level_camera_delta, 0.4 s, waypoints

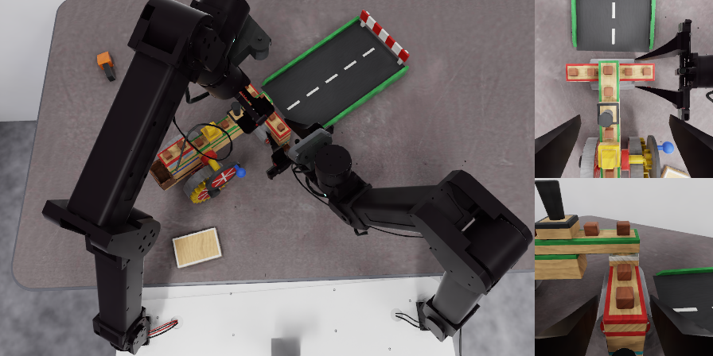R 25 683 322, -60 23 77, 79 1 61, 50. L -42 543 314, 27 94 19, 61 -1 -79, 85. Camera 765, 0 95 30, 100 0 0

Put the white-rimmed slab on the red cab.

R516493477500500500499 L479521403487516523501
